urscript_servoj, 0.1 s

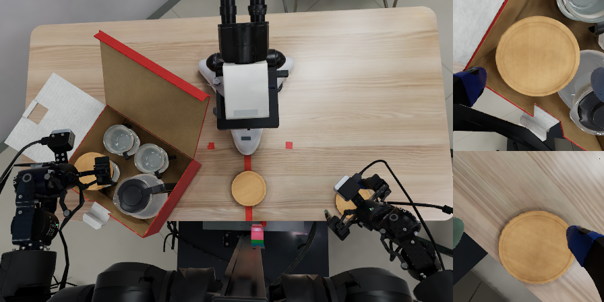R joints -30 55 -14 91 26 23 -12, 143 -237 44, 27 30 -92, 70 -71 -2, 99. L joints 21 -67 -14 92 -66 4 65, 205 390 157, 20 6 -98, 11 -99 -4, 100. Camera 143 -4 926, 14 7 -99, 1 -100 -7
servoj([-0.5243, 0.9668, -0.2437, 1.5857, 0.4483, 0.3973, -0.2064]) # right
rq_move(4) # right
servoj([0.3689, -1.1650, -0.2526, 1.6005, -1.1445, 0.0739, 1.1294]) # left
rq_move(1) # left

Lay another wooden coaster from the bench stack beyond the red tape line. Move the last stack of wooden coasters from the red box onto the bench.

servoj([-0.4887, 0.9174, -0.2702, 1.6695, 0.4676, 0.3698, -0.3009]) # right
rq_move(0) # right
rq_move(0) # left
